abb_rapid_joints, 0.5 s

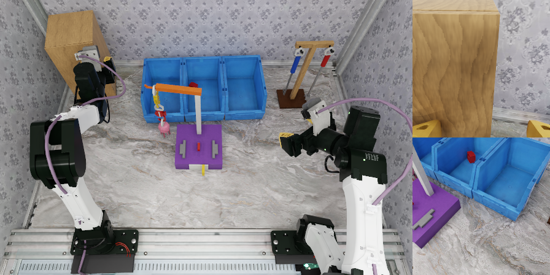R joints -12 49 55 -46 -40 -29, 257 -250 277, 70 50 -50, 59 -81 1, 93. L joints 4 107 65 34 -5 -1, 554 365 220, 97 17 -15, 18 -98 0, 55. Camera -153 -5 943, 49 0 -87, 0 -100 0
T_ROB_R: MoveAbsJ [-12.4,49.1,54.5,-45.5,-39.9,-28.9], vmax, fine, tool0;
T_ROB_R: g_MoveTo 93.5;
T_ROB_L: MoveAbsJ [3.5,107.4,64.8,34.4,-5.2,-1.5], vmax, fine, tool0;
T_ROB_L: g_MoveTo 54.5;

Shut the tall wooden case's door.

T_ROB_R: g_MoveTo 93.7;
T_ROB_L: MoveAbsJ [3.4,104.6,61.4,35.6,-5.6,-1.4], vmax, fine, tool0;
T_ROB_L: g_MoveTo 94.0;
